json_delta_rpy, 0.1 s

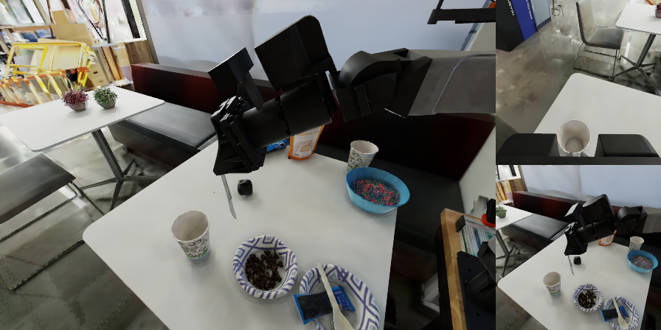R 502 196 286, 82 32 -47, 37 -93 0, 8. Camera 302 403 509, 45 -66 -60, -84 -55 -3

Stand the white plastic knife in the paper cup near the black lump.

{"arm": {"position": {"x": 20.9, "y": 9.2, "z": -4.7}, "rotation": {"roll": 0.2, "pitch": -0.6, "yaw": 0.3}, "grip": 0.00}}
